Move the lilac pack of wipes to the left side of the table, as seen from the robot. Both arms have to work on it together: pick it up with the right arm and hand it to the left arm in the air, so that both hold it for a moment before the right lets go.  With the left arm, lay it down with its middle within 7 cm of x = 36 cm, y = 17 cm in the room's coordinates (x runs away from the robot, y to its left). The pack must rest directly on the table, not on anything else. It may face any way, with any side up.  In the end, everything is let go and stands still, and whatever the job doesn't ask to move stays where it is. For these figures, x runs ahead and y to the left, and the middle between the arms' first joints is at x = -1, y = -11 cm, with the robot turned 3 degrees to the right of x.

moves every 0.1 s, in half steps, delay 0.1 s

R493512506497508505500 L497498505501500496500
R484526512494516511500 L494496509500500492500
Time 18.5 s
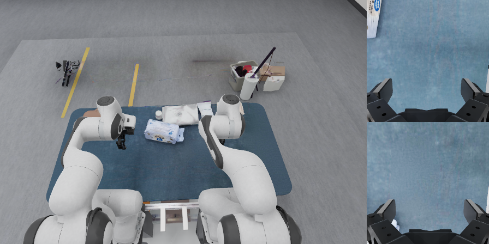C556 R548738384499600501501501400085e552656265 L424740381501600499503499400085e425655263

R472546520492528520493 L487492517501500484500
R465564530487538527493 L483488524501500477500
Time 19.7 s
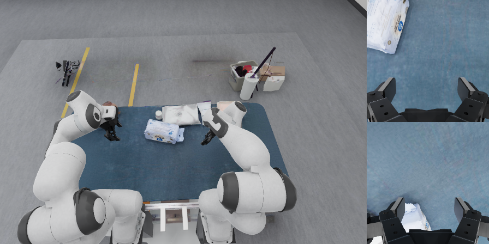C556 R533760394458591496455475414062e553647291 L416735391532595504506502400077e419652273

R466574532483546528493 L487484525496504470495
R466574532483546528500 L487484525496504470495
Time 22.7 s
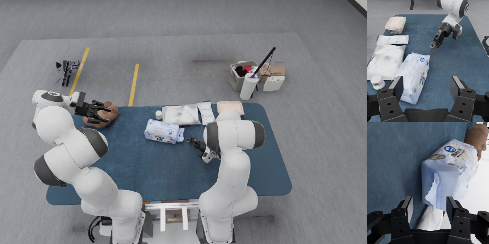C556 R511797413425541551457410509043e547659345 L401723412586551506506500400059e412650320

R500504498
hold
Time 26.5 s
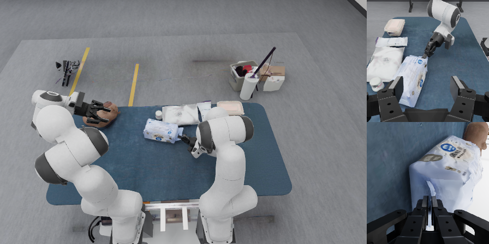C556 R495801423424539551459409509004e541664352 L400723412587550505505500400059e412650321

R505506495
R505506495
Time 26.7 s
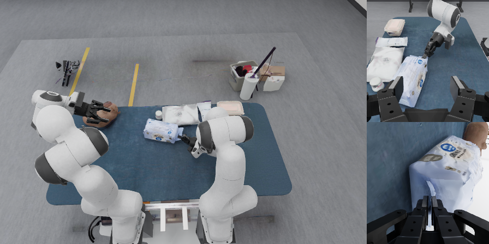C556 R495801423424539551459409509004e541664352 L400723412587550505505500400059e412650321

R505506495
R505506495
R505506495
R505506495
R505506495
R505506495
R505506495
R501490496498500492496
R497474496497500486496
R485442499495500477496
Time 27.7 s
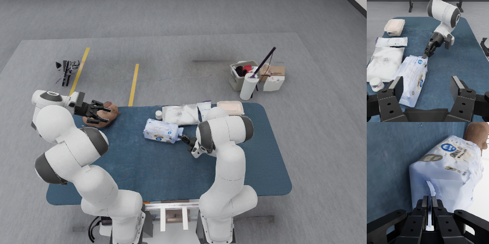C556 R495801423424540551458410509004e541664351 L400723412587550505505500400059e412650321

R474412501494500471496
R453376508495500464496
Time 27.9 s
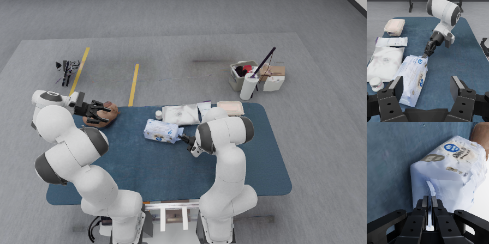C556 R495800422427548550452413512004e540662348 L400723412587550505506500400059e412650321

R430342515498498462496
R432356518505498474496
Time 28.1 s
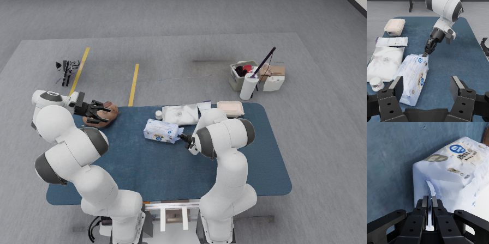C556 R494796422434558548442420517004e538657341 L400723412587550505506500400059e412650321

R419350521505496474496
R413358522502494469496
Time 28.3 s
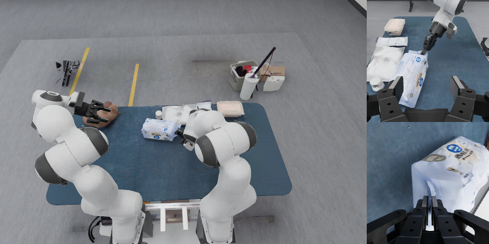C556 R489786423440565547435427518004e537654333 L400723412587550505506500400059e412650321

R407374526499494465496
R410390527503494473496
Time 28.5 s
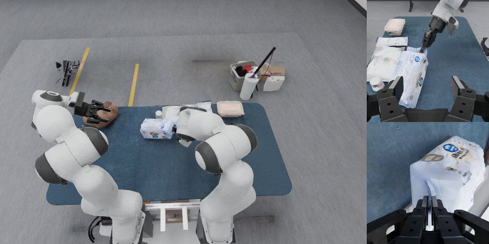C556 R485779424447572545428434520004e537652328 L400723412587550505506500400059e412650321

R421414523502494481496
R434434518501494484496
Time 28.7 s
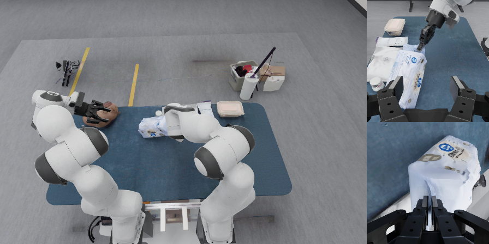C556 R479771426453576545422441520004e535651325 L400723412587550505506500400059e412650321

R452450514500496490496
R455458511500496490496
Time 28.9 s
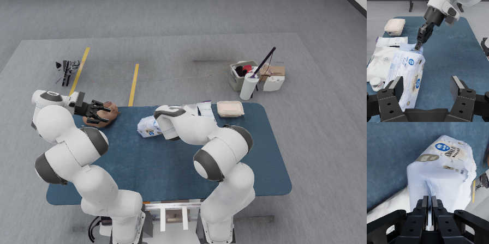C556 R474767427457578545419444519004e534651324 L400723412587550505506500400059e412650321

R453464502498496488496
R441462500496496480496
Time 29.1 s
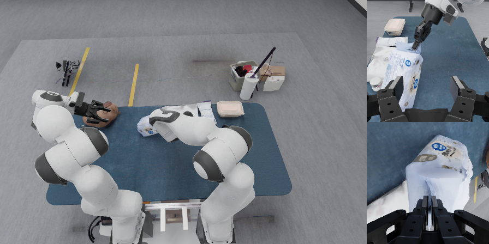C556 R471764429459579545418446519004e534651324 L400723412587550505506500400059e412650321

R431458500494492481496
R445466493494496479496
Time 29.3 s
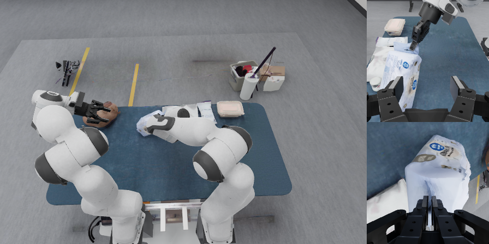C556 R468762430461580545416448519004e534651324 L400723412587550505506500400059e412650321

R457472489494498481496e467498462
R449468490490496471496e409510427
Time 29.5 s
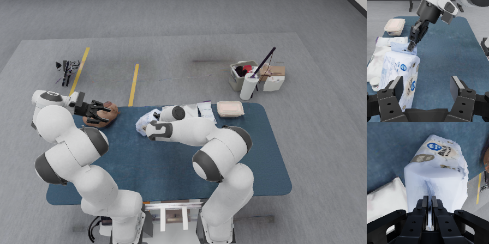C556 R464759431463581545415451518004e533651324 L400723412587550505506500400059e412650321

R434460495488492462496e357530401
R425454501489490457496e341540396
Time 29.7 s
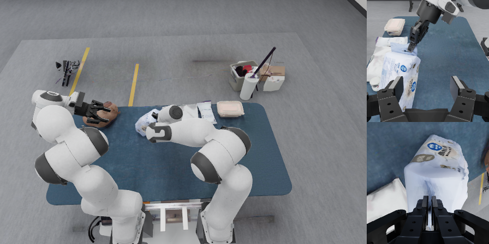C556 R463760431465583544414454520004e531651322 L400723412587550505506500400059e412650321

R396426512493478448496e324552392
R369394517498468443496e316564391
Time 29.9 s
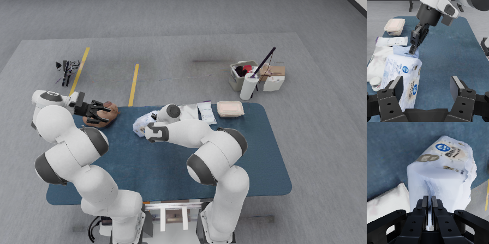C556 R462763430469587539411459521004e527652321 L400723412587550505506500400059e412650321

R375382520504470452496e333562394
R393386516506474462496e359560403
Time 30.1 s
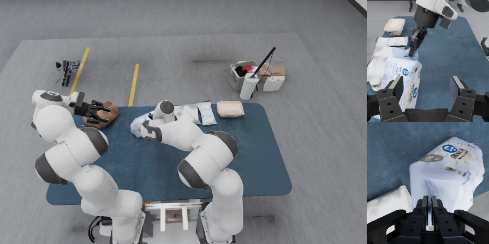C556 R457761430475590536407467518004e519654317 L400723412587550505506500400059e412650321

R406404509509468465496
R438446505505460466496
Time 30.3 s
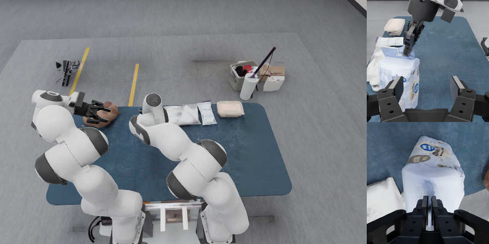C556 R449752431478591536405472512004e512657311 L400723412587550505506500400059e412650321

R471474506501452467496
R482478504498448470496e473520506
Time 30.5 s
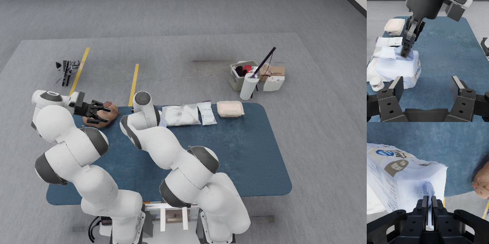C556 R439745431481590539402479501004e505660307 L400723412587550505506500400059e412650321

R490478500495444475496e493506516
R489478494493440477496
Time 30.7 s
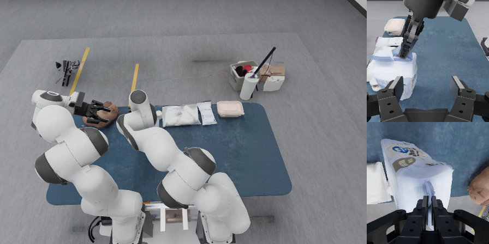C556 R436743431482590539402486489004e503661306 L400723412587550505506500400059e412650321

R492482489494440481496
R493486487492438483496
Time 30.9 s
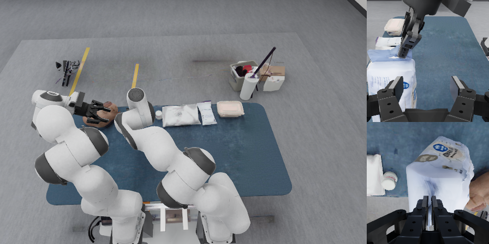C556 R435741430482591538403490479004e503662306 L400723412587550505506500400059e412650321

R500490482491438486496
R503490477489436488496
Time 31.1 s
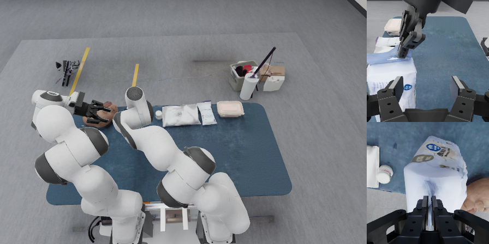C556 R432739430481591537407495463004e503661307 L400723412587550505506500400059e412650321

R507486474490436490496
R506484470488434492496
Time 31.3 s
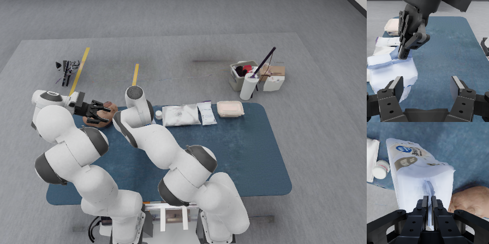C556 R432739429479591535413499451004e505661308 L400723412587550505506500400059e412650321

R507484466489432494496
R506484462489432494496
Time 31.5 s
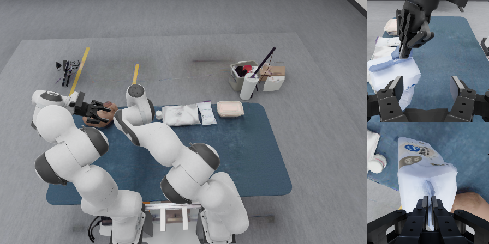C556 R431738428477592532420501440004e507659310 L400723412587550505506500400059e412650321

R510484461489432494496
R514484460489432494496
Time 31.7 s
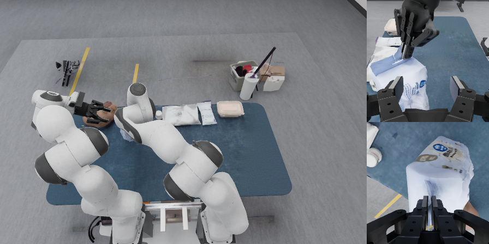C556 R430737427474592528430502429004e510658311 L400723412587550505506500400059e412650321

R518486461489432496496
R521486463491432496496
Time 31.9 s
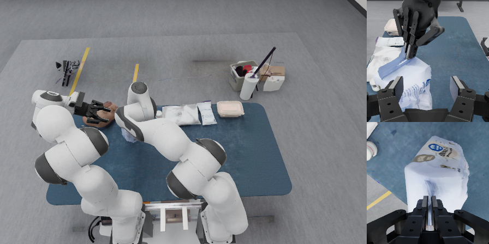C556 R430737425472593524441503419004e512657313 L400723412587550505506500400059e412650321

R521486463491432498496
R518486459489432498496
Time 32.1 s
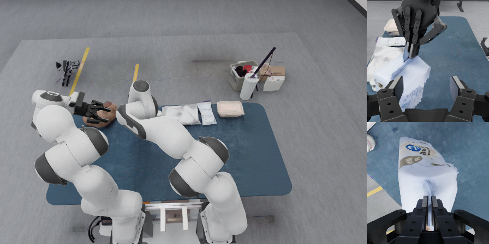C556 R431737423470593520453504412004e514656314 L400723412587550505506500400059e412650321

R517486456490436500496
R515486456488440501496e546486525
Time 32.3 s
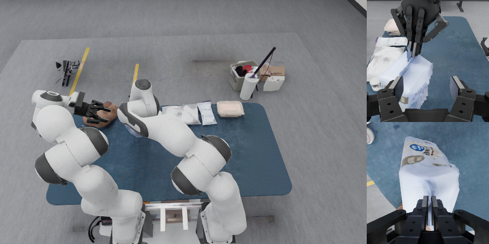C556 R432737422469594516466505406004e516655315 L400723412587550505506500400059e412650321

R514484460488448502496
R515484462488450502496
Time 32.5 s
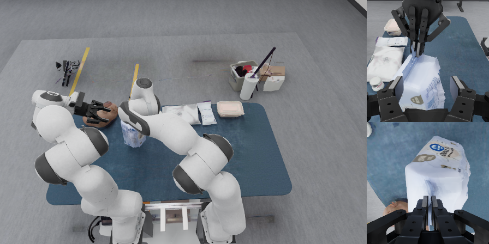C556 R432737420468594512477505403004e517655316 L400723412587550505506500400059e412650321

R519480465490450502496
R519480465490450502496
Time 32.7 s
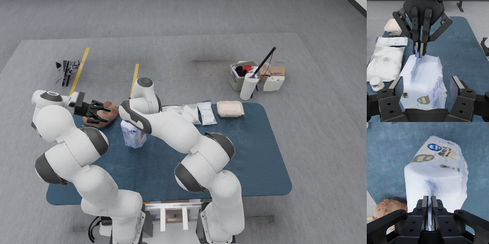C556 R432737419468594509485504401004e518654317 L400723412587550505506500400059e412650321

R516480470491462504496
R511480475491472504496
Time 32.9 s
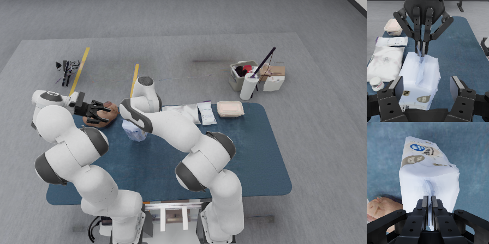C556 R433737418468595506494504400004e519654318 L400723412587550505506500400059e412650321

R509482476491480504496
R507482476489484504496
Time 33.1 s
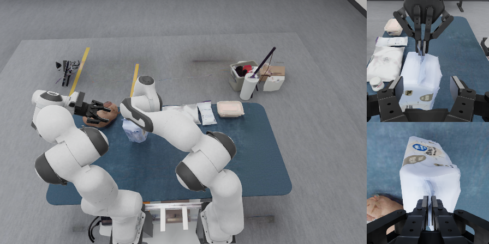C556 R433737417468595505500505400004e520654318 L400723412587550505506500400059e412650321

R508482478489486504496
R508482480489488504496
